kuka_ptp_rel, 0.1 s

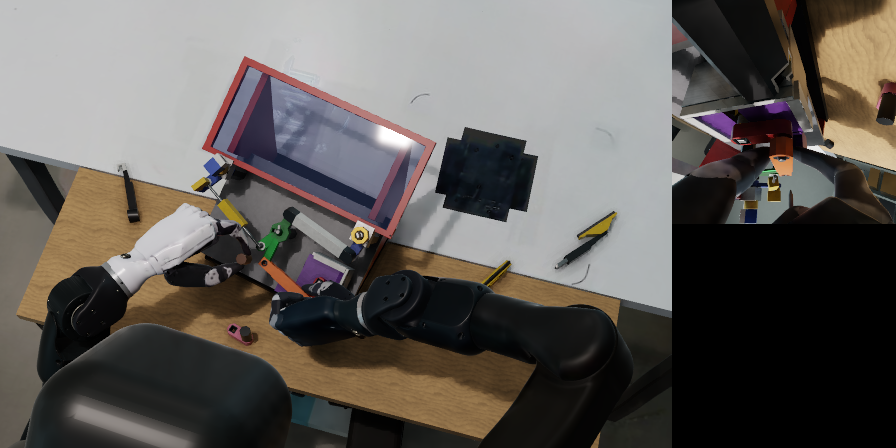R joints -91 -32 108 -8 -97 -4 -23, 387 38 113, 60 55 -58, -80 44 -40, 13, tips 1 93 167, 1 131 179, -12 97 120, -32 101 120, -51 103 119. L joints -16 15 8 -34 33 12 -52, 394 114 169, 16 -75 -64, 89 -16 42, 12, tips -13 113 154, -13 153 160, 5 116 106, 20 117 104, 41 119 105. Camera -16 -147 1315, 39 13 -91, 31 -95 0

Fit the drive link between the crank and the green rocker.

R: GRIP(0.0)
L: PTP_REL {A1 -0.03, A2 -0.41, A3 -0.37, A4 0.00, A5 0.51, A6 0.03, A7 0.06}
L: GRIP(0.0)
